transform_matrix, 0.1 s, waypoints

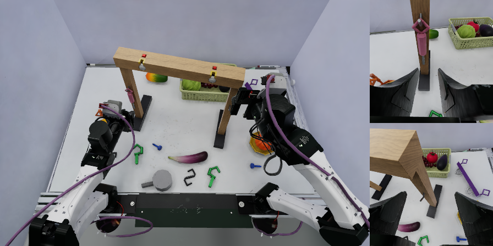R 272 -194 352, 97 10 -24, 6 -99 -14, 92. L 314 237 206, 97 -23 -7, -23 -97 5, 36. Camera -172 21 944, 51 -1 -86, 0 -100 1
right matrix: 0.251 0.064 0.966 0.272 -0.120 -0.988 0.096 -0.194 0.961 -0.140 -0.240 0.352; gripper: 0.092
left matrix: 0.075 -0.227 0.971 0.314 0.029 -0.973 -0.230 0.237 0.997 0.045 -0.067 0.206; gripper: 0.036

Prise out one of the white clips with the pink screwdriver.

left matrix: -0.005 -0.265 0.964 0.324 0.034 -0.964 -0.264 0.243 0.999 0.031 0.014 0.214; gripper: 0.035
